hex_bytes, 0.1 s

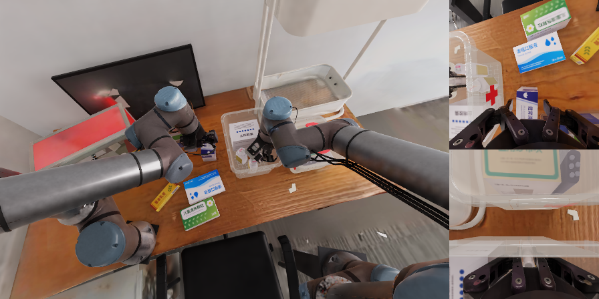R 125 692 318, 0 100 0, 16 0 -99, 28. L -123 654 343, 17 99 2, -98 17 -8, 74. Camera 755, -5 89 45, 100 6 0

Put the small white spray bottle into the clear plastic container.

8008008008008008007A37FE80387C80080080026F
